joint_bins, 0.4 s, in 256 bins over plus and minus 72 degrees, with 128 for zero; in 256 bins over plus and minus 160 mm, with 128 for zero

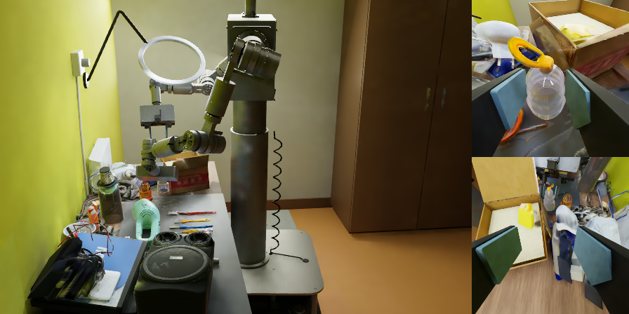R joints 138 -79 -107 -47 64 96 -93, 410 -145 202, -12 68 -72, 98 18 1, 59. L joints -110 -87 143 -55 -85 44 90, 371 61 85, -4 -83 -55, -100 4 0, 39. Torso joints 123. Base. Camera 63 1986 883, 0 -94 -34, -100 0 0

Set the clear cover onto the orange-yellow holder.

128 128 128 128 128 128 128 188 129 147 132 92 138 123 93 75 128 128 128 128
